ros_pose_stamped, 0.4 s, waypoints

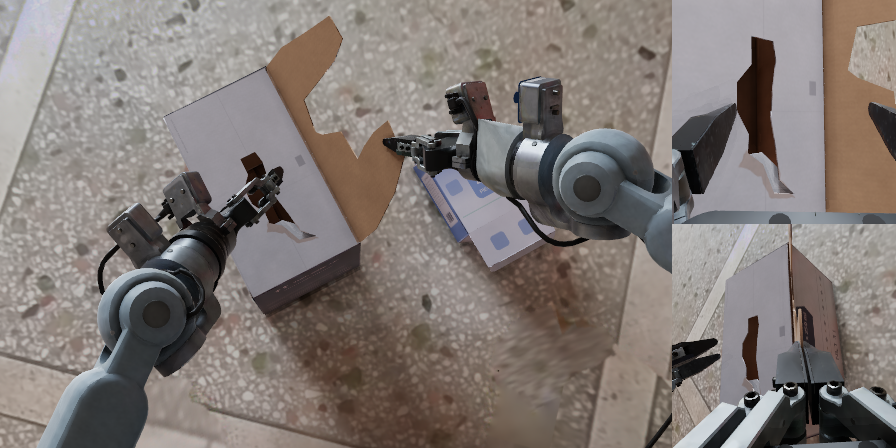R 462 -139 269, 53 54 -66, 14 -82 -56, 2. L 470 29 218, 53 -49 -70, 12 -77 63, 82. Camera 131 32 1329, 23 -7 -97, -30 -95 0
right_pose: {position: {x: 0.4616, y: -0.1393, z: 0.2689}, orientation: {x: -0.910, y: 0.018, z: -0.285, w: 0.302}}
right_gripper: {position: 0.0024}
left_pose: {position: {x: 0.4699, y: 0.0288, z: 0.2179}, orientation: {x: 0.908, y: 0.150, z: 0.240, w: 0.307}}
left_gripper: {position: 0.0820}

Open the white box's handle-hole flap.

right_pose: {position: {x: 0.4608, y: -0.1357, z: 0.2679}, orientation: {x: -0.909, y: 0.019, z: -0.285, w: 0.305}}
right_gripper: {position: 0.0000}
left_pose: {position: {x: 0.4744, y: 0.0188, z: 0.2113}, orientation: {x: 0.911, y: 0.153, z: 0.239, w: 0.298}}
left_gripper: {position: 0.0817}
